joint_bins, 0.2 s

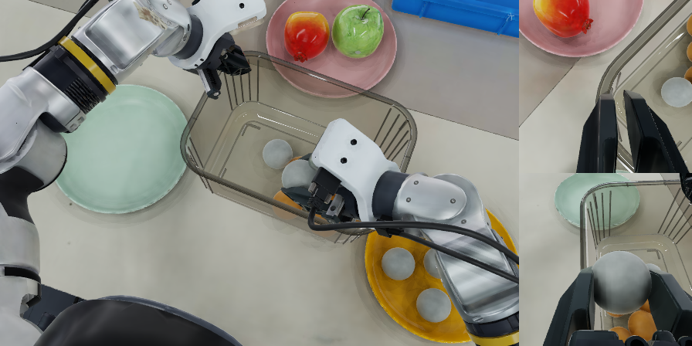R joints -52 -54 28 -20 48 50 46, 278 -13 155, 13 83 -55, 99 -16 0, 33. L joints -83 45 -60 36 -50 52 -43, 414 97 122, 38 -46 -80, -75 -66 1, 7. Camera 68 -43 695, 35 12 -93, 33 -94 0

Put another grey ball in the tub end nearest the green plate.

119 141 139 144 119 128 125 70 128 128 128 128 128 128 128 0
